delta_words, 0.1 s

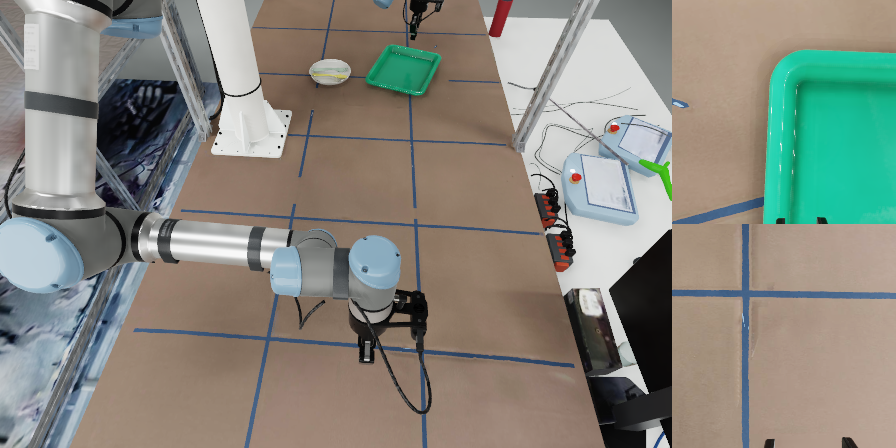R 48 785 258, 0 100 -8, -9 -8 -99, 47. L 330 875 1661, -1 100 3, -36 2 -93, 24. Camera 982, -1 81 59, 100 2 0

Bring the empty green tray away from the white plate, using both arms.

R close 1 L right 16 up 9 away 21 tipnear 2 cw 2 tipright 1 close 1
